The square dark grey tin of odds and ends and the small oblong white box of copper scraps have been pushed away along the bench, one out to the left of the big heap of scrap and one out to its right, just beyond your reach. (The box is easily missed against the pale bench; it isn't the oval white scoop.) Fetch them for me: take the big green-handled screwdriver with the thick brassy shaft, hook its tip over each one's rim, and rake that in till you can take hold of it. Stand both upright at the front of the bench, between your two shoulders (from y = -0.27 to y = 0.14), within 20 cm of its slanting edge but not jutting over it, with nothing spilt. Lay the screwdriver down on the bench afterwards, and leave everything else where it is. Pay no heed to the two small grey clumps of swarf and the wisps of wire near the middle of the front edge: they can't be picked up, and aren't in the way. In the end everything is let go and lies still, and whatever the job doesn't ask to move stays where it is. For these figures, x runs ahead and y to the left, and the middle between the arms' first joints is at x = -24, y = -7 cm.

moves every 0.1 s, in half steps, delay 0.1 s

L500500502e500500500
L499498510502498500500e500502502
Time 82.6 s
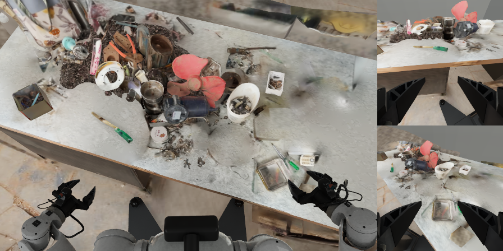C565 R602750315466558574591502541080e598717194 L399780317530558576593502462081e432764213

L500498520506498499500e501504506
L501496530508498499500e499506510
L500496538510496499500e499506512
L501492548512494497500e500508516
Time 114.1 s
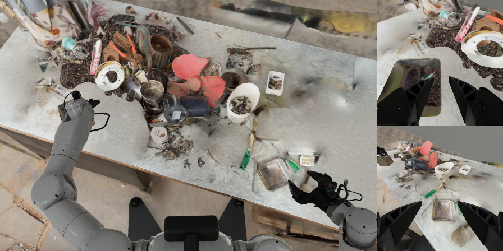C565 R602750315466558574591502541080e598717194 L381784411472576558590500544043e398720294

L498530504498496500492
L499532506500496500495
L500530504
L498528500
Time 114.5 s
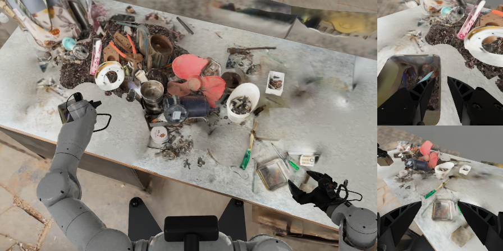C565 R602750315466558574591502541080e598717194 L380789412471576558589500546036e400722296

L498518500
L498510500498500500465
L500502500500500500465
L500500500500500500479
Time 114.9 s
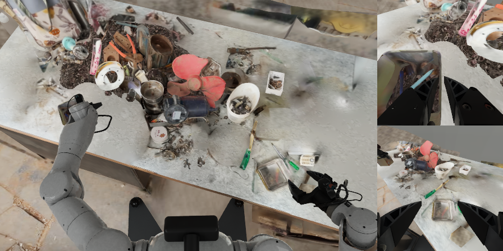C565 R602750315466558574591502541080e598717194 L380792412471577557589500546003e401723297

hold
hold
hold
L498488498
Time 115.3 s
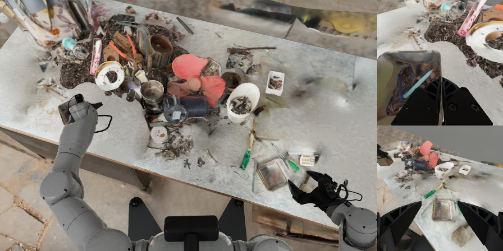C565 R602750315466558574591502541080e598717194 L380792412471577557589499546002e401723297

L498476498
L498464502
L496460504
L498460504
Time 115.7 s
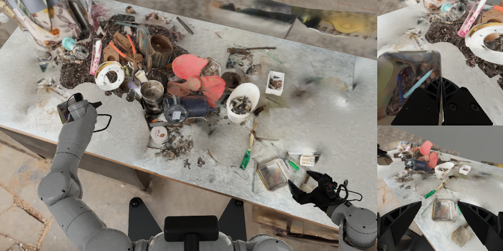C565 R602750315466558574591502541080e598717194 L381788411471577556589500546002e400721296

L496462504
L498464504
L498476504
L498488504
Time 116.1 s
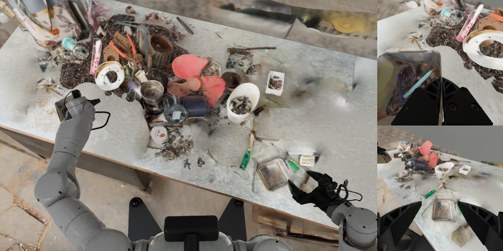C565 R602750315466558574591502541080e598717194 L381783412471577557589500546002e399720296

L498492502
L498492502
L498492502
L498492502
L498492502
L498496502
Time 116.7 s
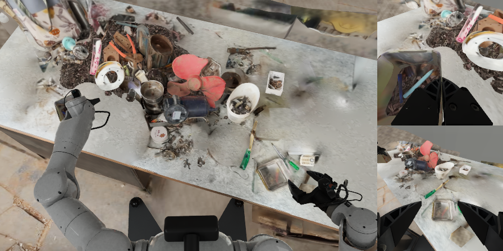C565 R602750315466558574591502541080e598717194 L380782412471577557589500546002e399719296

hold
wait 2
L504498502e500500500
L520498500500502500499e498502498
L546496500500508500499e498502496
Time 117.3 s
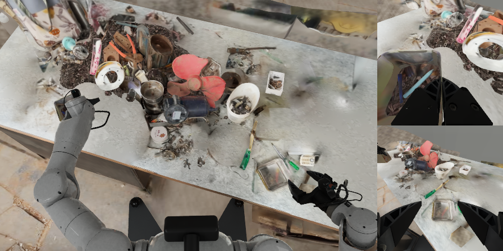C565 R602750315466558574591502541080e598717194 L381782412471577557589500546002e399719295

L570498497500512500499e495504492
L586498492500514498499e493506491
L601496486500516498499e493508489
L612492477500518498499e491508487
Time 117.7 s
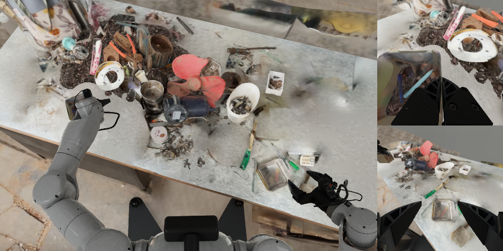C565 R602750315466558574591502541080e598717194 L396780411476577559592499539002e398720294

L623490468500522498499e490508485
L628486457500524498499e490508485
L629482445500524500499e490508483
L628478435500524500499e490506483
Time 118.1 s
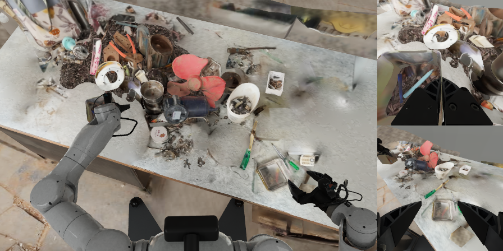C565 R602750315466558574591502541080e598717194 L421777404485577562597499524002e396721291

L625476425500524500499e490506483
L617474420502524500499e490506483
L608474415502524500499e490506483
L594476410500522500499e490506483
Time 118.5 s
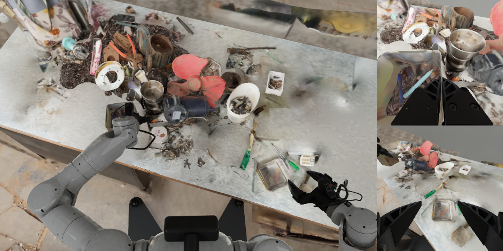C565 R602750315466558574591502541080e598717194 L445772389496576565600499508002e394722288

L582476412500520500499e490504485
L568478417502518502499e493504487
L555480426502516502499e493504489
L542486438500514502499e495502490
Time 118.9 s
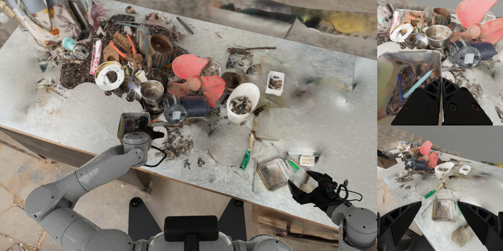C565 R602750315466558574591502541080e598717194 L461766372504575566600500494002e393723286

L530490453500510502499e495502492
L517494472e498502496
L507498489e498500496
hold
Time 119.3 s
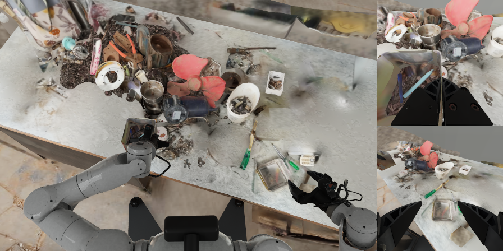C565 R602750315466558574591502541080e598717194 L466764364507575565599501489002e392724285

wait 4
L522512496500508500499e504508504
L575542485498524500499e522526520
L635576463496542500499e546548538
L669592439494552499499e560560542
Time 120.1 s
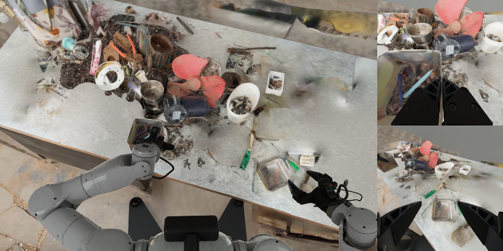C565 R602750315466558574591502541080e598717194 L480771362517575564596501473002e397728288

L662584426494550499499e562558536
L609556441496534500499e546540522
L547524471498514500499e521518510
L510506495
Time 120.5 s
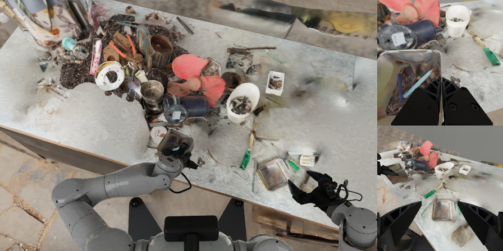C565 R602750315466558574591502541080e598717194 L503783351532577556587500450002e405736293

L500502500
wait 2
L502514500
L502526500
L500534498
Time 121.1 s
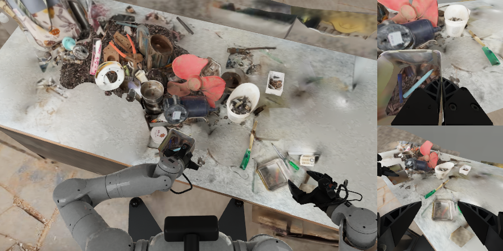C565 R602750315466558574591502541080e598717194 L503784351532576556587500450002e405736293

L500532498
L500522498
L500518498
L502516500
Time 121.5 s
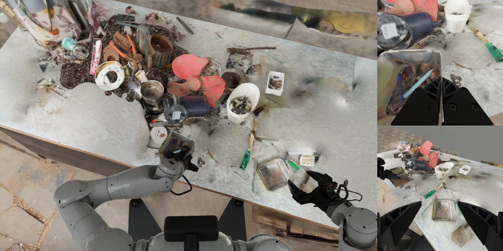C565 R602750315466558574591502541080e598717194 L503789351532576556587500450002e406738292

L502512498498500500529
L502506498500500500529
L502502498500500500520
L500504496
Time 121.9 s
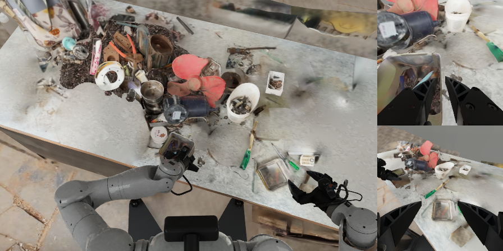C565 R602750315466558574591502541080e598717194 L503790352532576557587501451029e406738292

L502504496
L502504496
L502504496
L500492496
L500480496
L500470502
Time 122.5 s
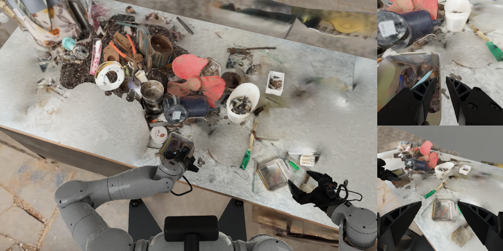C565 R602750315466558574591502541080e598717194 L503789351532577556587500450030e406738293

L498470502
L498476502
L498476502
L498472502
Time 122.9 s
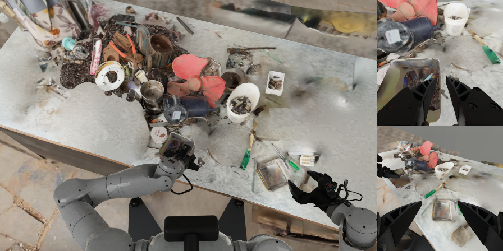C565 R602750315466558574591502541080e598717194 L503784351532577556587500450030e406737294

L498468502
L498468502
L500476502
L498488502
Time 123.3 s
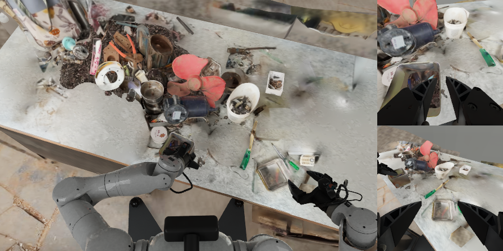C565 R602750315466558574591502541080e598717194 L503778351532577556587500451030e406735295

hold
hold
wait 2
L475494512502492498500e487496491
L410480545506468495500e461484468
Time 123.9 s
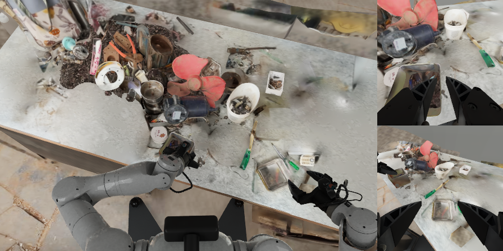C565 R602750315466558574591502541080e598717194 L501777352531576557588500452030e403733292

L328464571512440497500e434470440
L270448573516424498500e420456419
L254438550518422498500e423448409
L281440523518434502500e438448418
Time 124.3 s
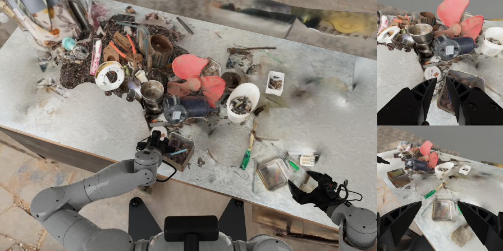C565 R602750315466558574591502541080e598717194 L461766365501568573600499499030e392727282

L358460504510458503500e465464445
L441486498504482502500e486484477
L488500499
hold
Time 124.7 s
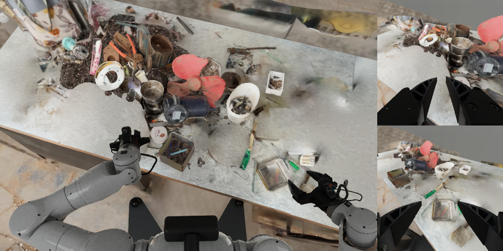C565 R602750315466558574591502541080e598717194 L443761366486564576598500518030e386721273

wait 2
R500502502e500502500
R503504508502504502500e500506502
R506510516504506502500e500514504
R504516524506508503500e501520506
